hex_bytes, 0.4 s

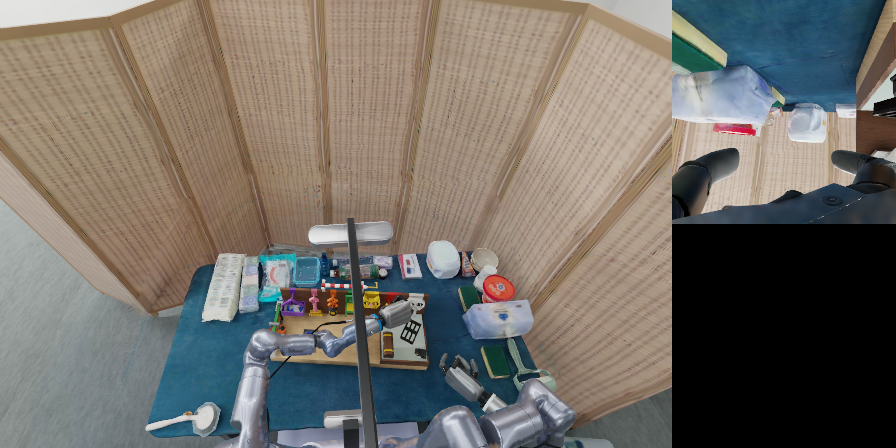R 386 1095 406, 31 49 81, -95 8 31, 72, tips -16 84 134, -23 147 134, -28 81 85, -45 82 78, -63 85 72. L 187 1045 572, 5 75 65, 99 -12 6, 64, tips -2 82 133, 13 139 149, 16 84 79, 34 90 74, 51 88 66. Camera 1252, -2 73 69, 100 2 0

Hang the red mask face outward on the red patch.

65364984DA0196DAB6409800800800800800800800800800800800800800800800800800800800800800CEB800800800800800800800800800800800800800800800
